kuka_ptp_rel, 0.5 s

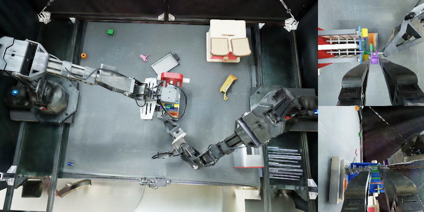R joints 35 41 15 -92 88 58, -67 -6 90, 77 64 -1, 1 0 100, 10. L joints -4 7 18 1 37 -3, -35 11 128, -5 -47 -88, -100 6 2, 14. Camera -277 1 1035, 26 2 -97, 4 -100 -1

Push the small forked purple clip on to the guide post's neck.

R: PTP_REL {A1 0.07, A2 -0.67, A3 0.33, A4 0.19, A5 -0.11, A6 -0.29}
R: GRIP(22.4)
L: PTP_REL {A1 0.13, A2 0.04, A3 0.02, A4 -0.45, A5 -0.03, A6 0.50}
L: GRIP(29.7)
